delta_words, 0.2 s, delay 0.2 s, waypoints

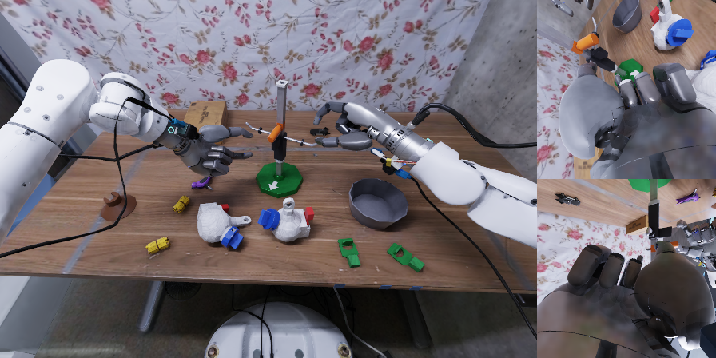R 114 326 461, -74 59 33, -3 45 -89, 34, tips -41 -140 236, -41 -184 236, -13 -138 139, 5 -143 129, 24 -148 124. L -54 368 464, 99 8 14, -7 100 -6, 45, tips -59 142 226, -60 196 227, -25 148 130, -6 152 122, 12 163 111. Camera 538, -1 73 69, 100 1 0

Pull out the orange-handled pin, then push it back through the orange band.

R left 72 up 27 near 34 tipaway 35 ccw 10 tipright 39 open 1 L right 19 down 1 away 3 tipnear 1 close 1
